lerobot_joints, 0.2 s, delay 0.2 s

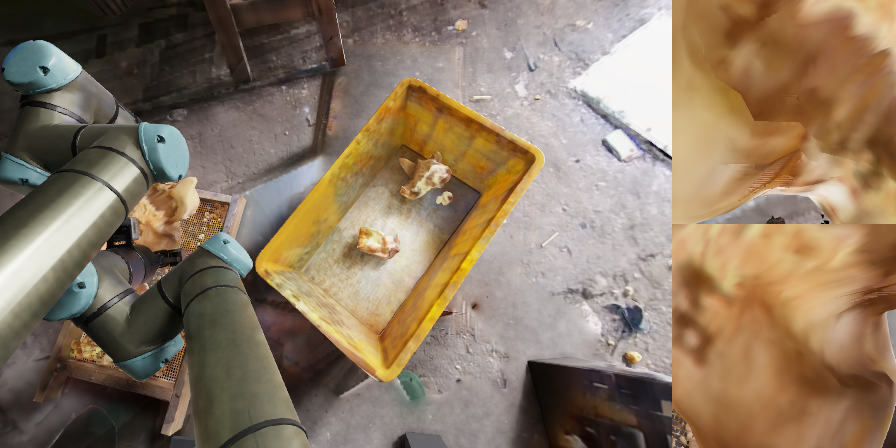R joints 135 -52 93 -152 -93 216, 436 386 310, 28 22 -93, 19 -97 -17, 60. L joints 92 -62 94 -122 -90 0, 620 381 344, -1 0 -100, -4 100 0, 13. Camera 353 -44 967, 25 8 -96, 7 -100 -6
{"right_j1.pos": 135.1, "right_j2.pos": -52.4, "right_j3.pos": 92.8, "right_j4.pos": -151.8, "right_j5.pos": -92.5, "right_j6.pos": 215.8, "right_grip.pos": 69, "left_j1.pos": 91.8, "left_j2.pos": -62.5, "left_j3.pos": 94.3, "left_j4.pos": -121.6, "left_j5.pos": -90.4, "left_j6.pos": 0.0, "left_grip.pos": 14}

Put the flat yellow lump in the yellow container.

{"right_j1.pos": 134.3, "right_j2.pos": -54.9, "right_j3.pos": 95.7, "right_j4.pos": -153.2, "right_j5.pos": -93.6, "right_j6.pos": 216.2, "right_grip.pos": 68, "left_j1.pos": 89.7, "left_j2.pos": -64.4, "left_j3.pos": 95.4, "left_j4.pos": -121.3, "left_j5.pos": -90.1, "left_j6.pos": -0.8, "left_grip.pos": 5}
